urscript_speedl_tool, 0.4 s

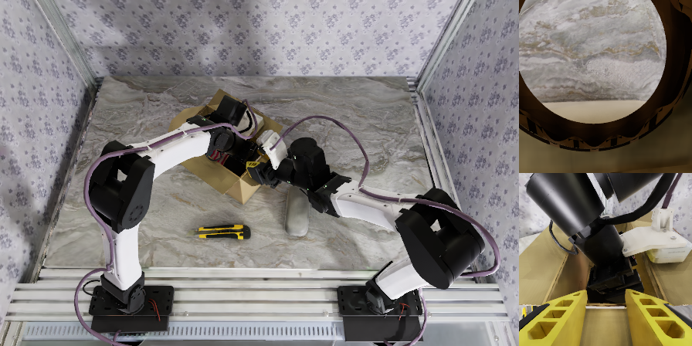R -9 752 482, -74 37 56, 60 -1 80, 40. L -33 831 562, 39 85 36, 79 -11 -60, 45. Camera 923, 0 86 51, 100 0 0

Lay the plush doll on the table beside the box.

speedl(in_tool([0.000, 0.000, 0.000, 0.00, 0.00, 0.01]), a=5) # right
rq_move(145) # right
speedl(in_tool([0.000, 0.000, 0.001, 0.00, 0.00, 0.00]), a=5) # left
rq_move(134) # left
